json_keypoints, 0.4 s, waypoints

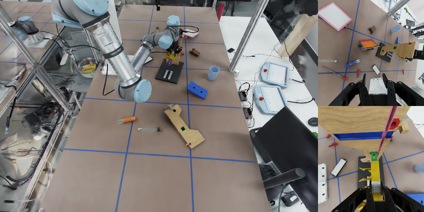R 465 -79 203, 6 25 -97, 96 -28 -1, 27. L 327 323 345, 9 -45 -89, 17 -87 46, 55. Camera 414 -1141 1008, -3 58 -82, 100 6 0
{"right": {"points": [457.4, -109.1, 318.9, 442.1, -72.7, 203.2, 487.1, -85.6, 202.6]}, "left": {"points": [316.7, 376.5, 452.2, 333.2, 290.0, 362.5, 320.8, 355.5, 328.3]}}

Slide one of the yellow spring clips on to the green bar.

{"right": {"points": [462.9, -86.1, 317.1, 460.2, -53.7, 201.1, 479.6, -59.3, 200.9]}, "left": {"points": [317.0, 376.9, 452.2, 333.4, 290.3, 362.5, 321.0, 355.6, 328.3]}}
